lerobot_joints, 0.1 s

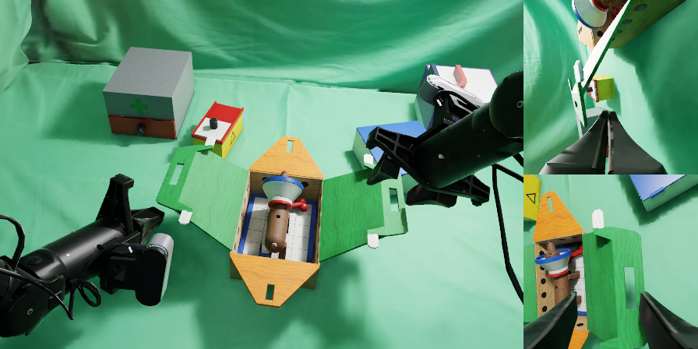R joints 20 83 -56 18 39 19, 314 -132 156, 37 34 -86, -10 -91 -40, 53. L joints -20 77 -3 4 -48 91, 264 186 100, 85 -38 -37, -34 15 -93, 0. Camera -130 16 575, 72 5 -69, 10 -99 4
{"right_j1.pos": 19.9, "right_j2.pos": 83.2, "right_j3.pos": -56.2, "right_j4.pos": 17.9, "right_j5.pos": 39.0, "right_j6.pos": 18.7, "right_grip.pos": 53, "left_j1.pos": -19.8, "left_j2.pos": 76.5, "left_j3.pos": -3.3, "left_j4.pos": 3.9, "left_j5.pos": -48.5, "left_j6.pos": 91.3, "left_grip.pos": 0}

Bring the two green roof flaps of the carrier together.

{"right_j1.pos": 8.2, "right_j2.pos": 84.9, "right_j3.pos": -48.8, "right_j4.pos": 48.1, "right_j5.pos": 32.6, "right_j6.pos": -16.3, "right_grip.pos": 54, "left_j1.pos": -19.8, "left_j2.pos": 76.5, "left_j3.pos": -3.3, "left_j4.pos": 3.9, "left_j5.pos": -48.5, "left_j6.pos": 91.3, "left_grip.pos": 0}
